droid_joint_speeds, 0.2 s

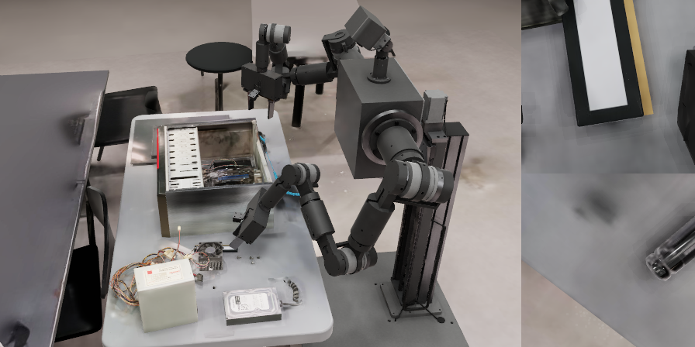R joints 158 -59 56 115 86 -137 -151, 295 -412 177, 3 -1 -100, 67 -74 2, 86. L joints -106 -95 155 -114 12 104 -46, 430 145 45, 51 -15 -85, -27 -96 1, 46. Camera 510 1557 1252, -9 -82 -56, -99 11 0

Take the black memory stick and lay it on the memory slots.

[0.00, 0.00, 0.00, 0.00, 0.00, 0.00, 0.00, 0.00, 0.06, -0.24, 0.00, 0.60, 0.36, -0.17, -0.49, 0.46]
